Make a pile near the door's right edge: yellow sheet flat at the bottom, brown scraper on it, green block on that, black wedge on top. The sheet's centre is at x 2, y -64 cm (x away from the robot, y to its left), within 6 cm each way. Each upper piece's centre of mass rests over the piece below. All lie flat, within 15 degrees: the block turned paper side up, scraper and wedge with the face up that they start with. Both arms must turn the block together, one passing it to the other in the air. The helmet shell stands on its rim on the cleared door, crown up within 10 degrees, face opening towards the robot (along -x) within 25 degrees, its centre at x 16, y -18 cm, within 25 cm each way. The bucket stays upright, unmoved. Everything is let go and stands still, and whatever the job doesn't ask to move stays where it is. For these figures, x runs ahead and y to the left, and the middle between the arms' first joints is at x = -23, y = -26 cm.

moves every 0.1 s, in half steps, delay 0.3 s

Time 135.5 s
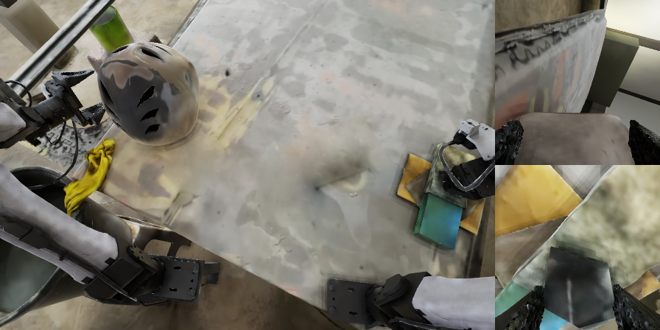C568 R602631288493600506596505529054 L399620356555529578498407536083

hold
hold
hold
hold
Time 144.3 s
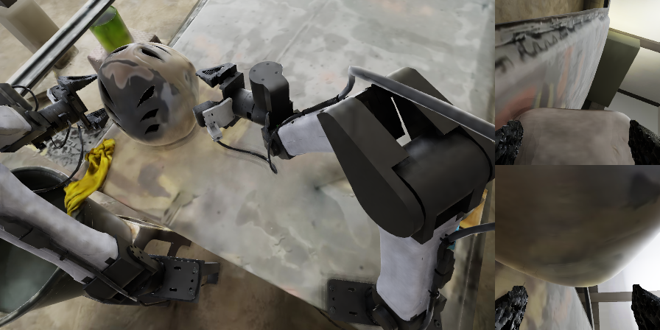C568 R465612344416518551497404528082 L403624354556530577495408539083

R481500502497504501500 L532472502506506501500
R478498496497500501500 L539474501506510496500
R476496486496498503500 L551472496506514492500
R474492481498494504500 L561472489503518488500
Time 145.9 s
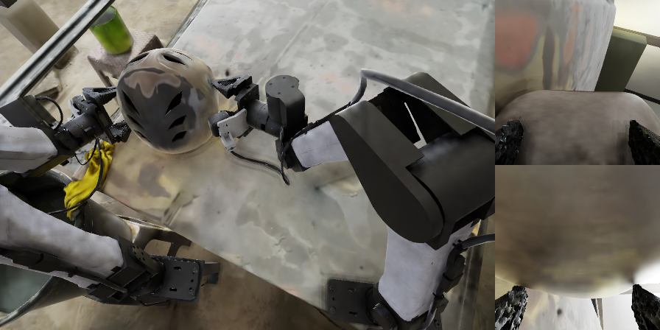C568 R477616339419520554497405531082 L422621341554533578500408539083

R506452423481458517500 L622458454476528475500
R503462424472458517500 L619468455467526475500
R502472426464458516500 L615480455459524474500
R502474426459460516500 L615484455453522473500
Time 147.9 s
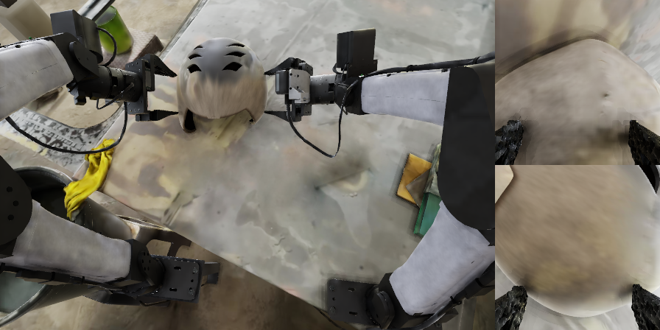C568 R502614342409535523501448585082 L451613343558575533503457590083

R490534475430492506500 L544532477436510485500
R493544472429494504500 L541536475435508488500
R494550466430496502500 L538540467436508489500
R497556461434498499500 L536542462440506491500
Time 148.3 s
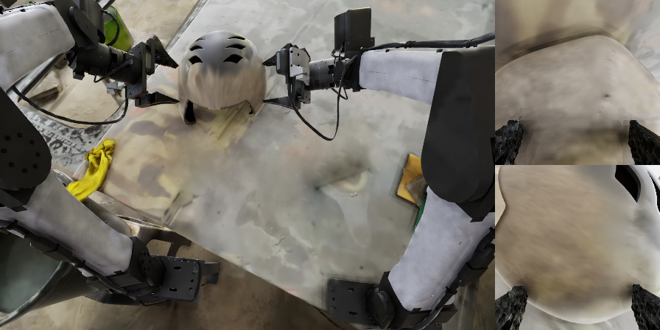C568 R502612348407534516501461592082 L451612349560577522502471596083

R499556455439500497500 L531538453445506494500
R502556454446500496500 L527536449452506494500
R506552456452500494500 L521530448460506496500
R507550457456502494500 L515526450465506499500
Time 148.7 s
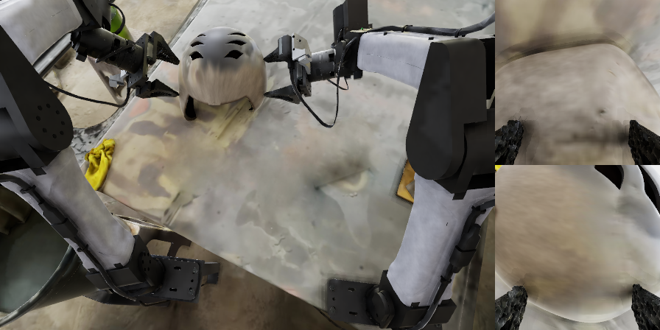C568 R503614351407535511501473596082 L451615353561578512501484599083

R507546457461502494500 L514524451468506498500
R508538460467502495500 L509522458471506500500
R511534463469502496500 L505520462475504501500
R513534464470502497500 L501520465475504501500
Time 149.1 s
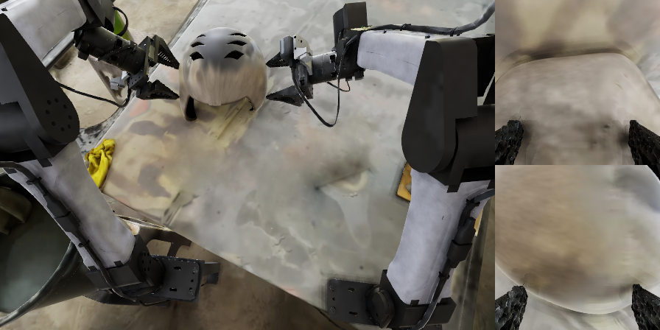C568 R504617350407537509502482598082 L451617352561579507501490599083

R515532465470502497500 L499520466478504500500
R516530468472502498500 L497518470479504501500
R511528468475500497500 L499518471479504501500
R510526469477500498500 L499516471479504501500
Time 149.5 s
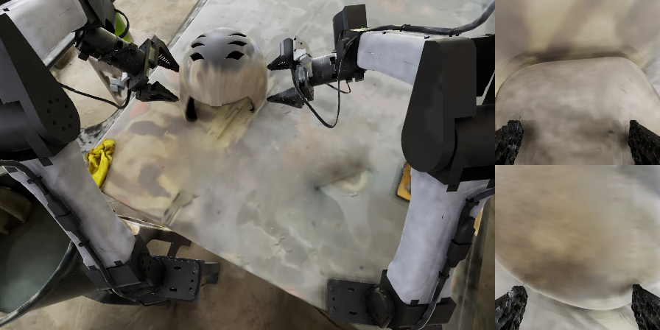C568 R504618350408538509503484599082 L450617351560580505502492600083

R509522471479500499500 L500516473480502499500
R509516473479502499500 L500514473482502500500
R509514473480502499500 L499514475482502500500
R509514473480502499500 L501512476483502498500
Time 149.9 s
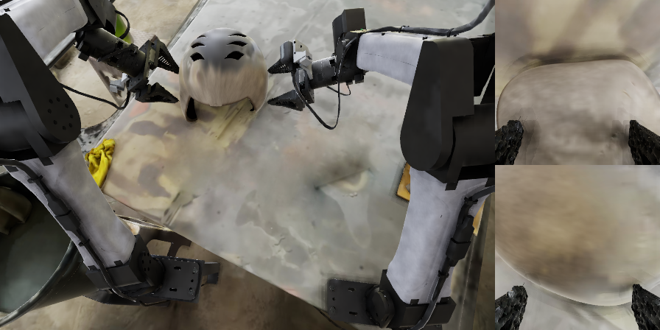C568 R505620349408539508502486599082 L450618351560580504502493600083

R508514475480500499500 L501506479487502498500
R506514474482500500500 L502500483492502498500
R503512479485500499500 L503496488
R501508485491500500500 L501496494
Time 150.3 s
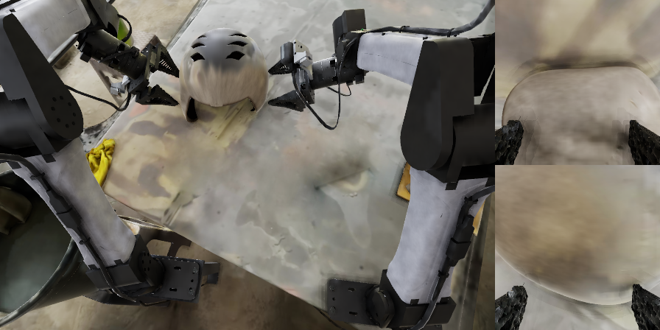C568 R505620348408539507503489599082 L450620349560580499503499600083

R500504491
R498504495
hold
L501498503
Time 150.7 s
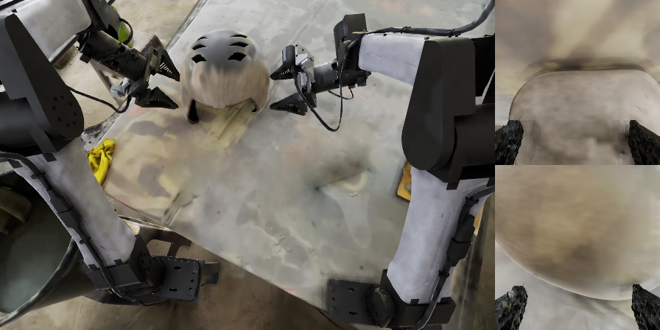C568 R506621346409540505503495600082 L450620347560580497504501600083

L501498503
L501498503
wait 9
R506496501500500500512 L494498504500498500512
R513496502500500500512 L489496504500498500512
R526488497500500500507 L478486500500500500507
R541478498 L468476498
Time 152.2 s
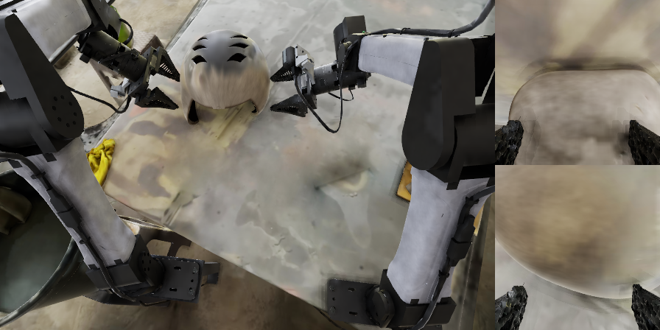C568 R506622345409540505503495600087 L450620347560580496504501600087

R561462494 L459460489
R572444493 L457452479
R561440489 L470458475
R542444487 L480464477
